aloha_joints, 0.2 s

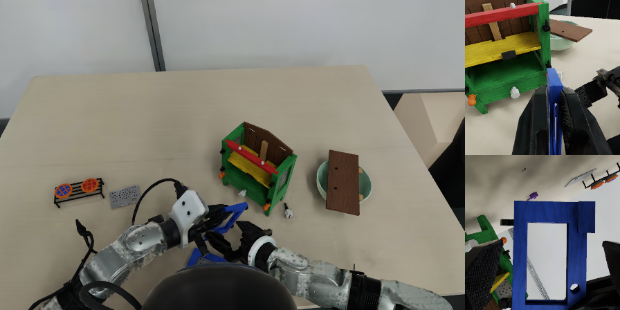R joints -47 -57 66 -27 -88 3 24, 297 -4 86, 65 65 -39, -47 75 46, 80. L joints -34 47 -26 -23 -47 29 -15, 306 -3 142, 50 -84 -21, -87 -50 -6, 9. Camera 19 2 671, 63 -3 -78, -2 -100 2
[-0.594, 0.824, -0.454, -0.410, -0.819, 0.511, -0.270, 0.11, -0.819, -0.992, 1.159, -0.466, -1.537, 0.059, 0.411, 0.98]

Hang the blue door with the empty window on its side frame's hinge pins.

[-0.594, 0.824, -0.454, -0.410, -0.819, 0.511, -0.270, 0.00, -0.798, -1.038, 1.154, -0.514, -1.536, 0.067, 0.413, 0.98]
